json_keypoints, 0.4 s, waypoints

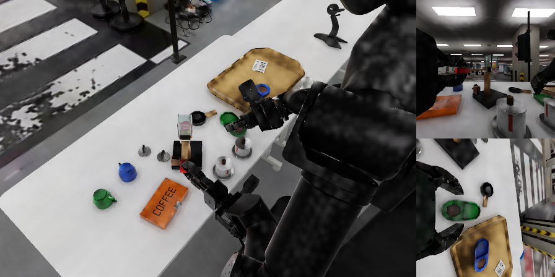R 401 -136 45, 63 -17 -75, -25 -97 0, 85. L 371 186 129, 99 -13 1, 1 -1 -100, 17. Camera 5 535 918, 38 -48 -79, -78 -62 0
{"right": {"points": [325.1, -116.1, 135.2, 414.4, -85.6, 44.3, 387.8, -187.2, 44.8]}, "left": {"points": [251.9, 201.3, 127.4, 371.1, 185.7, 110.7, 370.7, 186.0, 147.3]}}

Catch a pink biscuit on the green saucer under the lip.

{"right": {"points": [318.3, -115.2, 132.6, 411.2, -89.2, 43.7, 378.0, -190.3, 43.1]}, "left": {"points": [251.9, 201.3, 127.6, 371.1, 185.7, 112.0, 370.7, 186.0, 145.9]}}
